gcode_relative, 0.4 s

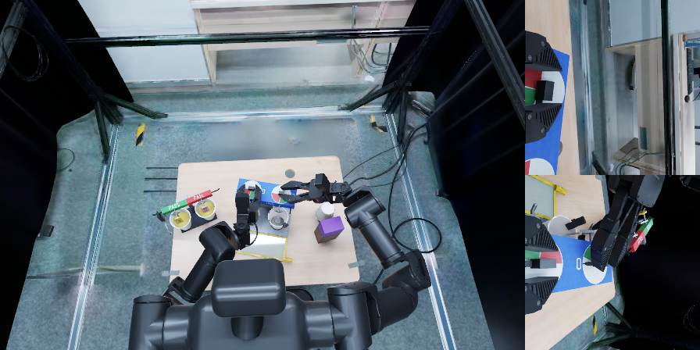R 470 -137 215, 19 86 -48, 97 -22 0, 31. L 497 -4 215, 86 -7 -50, -9 -100 0, 39. Camera 9 -38 1379, 42 -1 -91, -5 -100 -1

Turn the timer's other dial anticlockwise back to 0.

T1 G91 G1 X-1.3 Y-4.4 Z6.7 A0.1 B0.0 C0.1 S32.3
T2 G91 G1 X0.0 Y0.6 Z-0.3 A0.2 B0.0 C0.3 S41.9
